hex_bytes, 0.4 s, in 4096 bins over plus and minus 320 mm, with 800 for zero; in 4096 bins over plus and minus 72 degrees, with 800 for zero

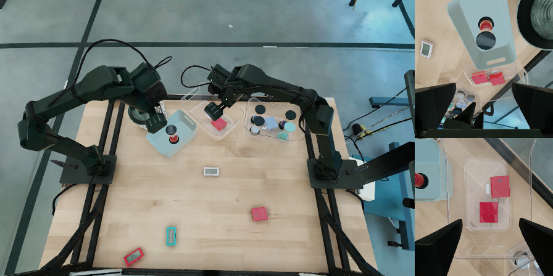R 64 767 485, -24 95 19, 71 3 70, 69. L -159 678 403, 38 91 17, -44 2 90, 73. Camera 935, 1 91 41, 100 -1 0

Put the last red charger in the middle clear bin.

7296CB8078367FD75A210800800800800800800139
